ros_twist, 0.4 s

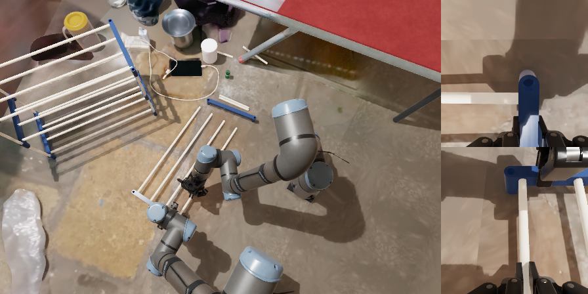R 451 48 42, 0 54 -84, 100 0 0, 11. L 481 183 41, 0 0 -100, 0 100 0, 21. Camera 245 115 1383, 16 -25 -96, -85 -53 0

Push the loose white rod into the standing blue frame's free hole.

right_twist: {linear: {x: 0.001, y: 0.006, z: 0.000}, angular: {x: 0.00, y: 0.00, z: 0.00}}
right_gripper: {position: 0.000}
left_twist: {linear: {x: 0.000, y: 0.000, z: 0.000}, angular: {x: 0.00, y: 0.00, z: 0.00}}
left_gripper: {position: 0.000}
